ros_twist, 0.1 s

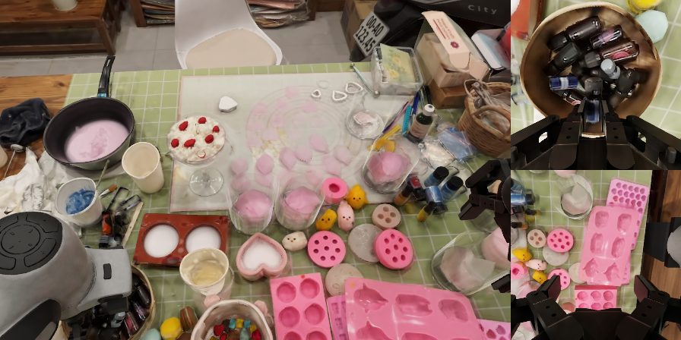R 322 -296 299, -4 -1 -100, -100 -2 4, 85. L 338 282 76, 2 20 -98, -98 -18 -6, 17. Camera 186 0 721, 54 -4 -84, -7 -100 0

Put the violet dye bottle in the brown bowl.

right_twist: {linear: {x: 0.000, y: 0.000, z: 0.000}, angular: {x: 0.00, y: 0.00, z: 0.00}}
right_gripper: {position: 0.085}
left_twist: {linear: {x: -0.007, y: 0.005, z: -0.020}, angular: {x: 0.00, y: 0.00, z: 0.00}}
left_gripper: {position: 0.000}
